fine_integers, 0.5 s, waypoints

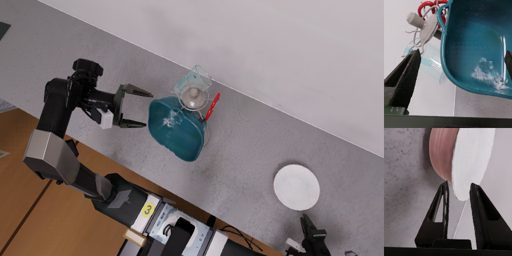R 254 -384 112, 72 43 -54, 47 26 84, 21. L 280 240 393, 34 -90 -27, -71 -6 -70, 88. Camera 128 7 990, 27 14 -95, 46 -89 0
25434,-38377,11209,12117,20802,11569,2126,28026,24006,39279,12279,-19764,17333,8783

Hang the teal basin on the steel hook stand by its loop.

25433,-38378,11202,12138,20812,11568,2244,27832,24048,39267,12311,-19726,17304,8840
